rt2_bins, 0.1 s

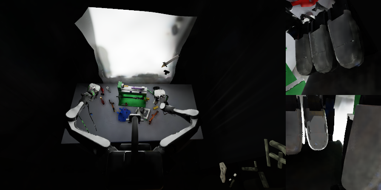R 500 -170 66, 12 64 -76, -99 11 -7, 30, tips 39 103 69, 43 46 74, 26 76 4, 40 74 -8, 53 73 -26. L 532 377 80, -10 -36 -93, 99 -5 -9, 0, tips 37 -85 66, 35 -58 67, 20 -73 12, 33 -72 -2, 47 -71 -16. Camera -172 -18 1301, 51 -3 -86, -1 -100 2

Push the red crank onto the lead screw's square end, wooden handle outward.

0 128 128 128 128 128 128 162 128 128 128 128 128 128 128 128 128 128 128 128 128 128 128 127 128 127 128 128 128 255 128 128 128 128 128 128 128 128 128 128 128 128 128 128 128
